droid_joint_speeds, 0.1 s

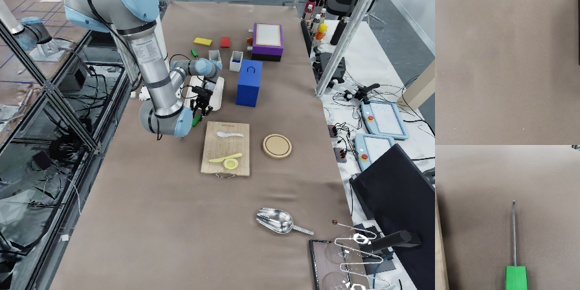R joints 19 -54 94 -133 108 179, 248 -279 26, -30 -64 -71, -90 43 0, 48. L joints -90 -85 -96 -96 -134 -3, 476 835 242, 7 4 -100, -3 -100 -4, 87. Camera 419 -1121 994, -3 57 -82, 100 7 1

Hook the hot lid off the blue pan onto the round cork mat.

[0.00, 0.00, 0.00, 0.00, 0.00, 0.00, 0.46, 0.00, 0.00, 0.00, 0.00, 0.00, 0.00, 0.00]
